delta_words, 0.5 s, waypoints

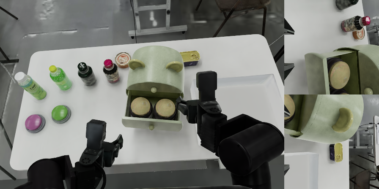R 128 673 297, -4 72 69, 100 1 5, 76. L -149 736 190, 14 73 67, 98 0 -21, 49. Camera 909, -5 90 43, 100 6 0

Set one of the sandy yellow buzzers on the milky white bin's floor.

R left 83 down 23 away 1 tipnear 16 cw 2 tipright 1 open 5 L right 0 tipaway 0 open 1
